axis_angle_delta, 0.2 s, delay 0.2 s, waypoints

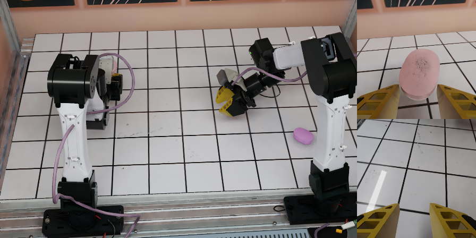R 315 -78 86, -9 82 -57, 99 13 4, 35. L 462 253 82, 96 -12 -26, -13 -99 -2, 38. Camera -672 116 1124, 67 -5 -74, -7 -100 0

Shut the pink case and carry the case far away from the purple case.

right position: 0.0 0.1 0.0; rotation: 0.23 0.42 0.88 0.2; gripper: 3.6
left position: 2.6 6.1 -3.4; rotation: -0.10 0.52 0.85 11.9; gripper: 2.7
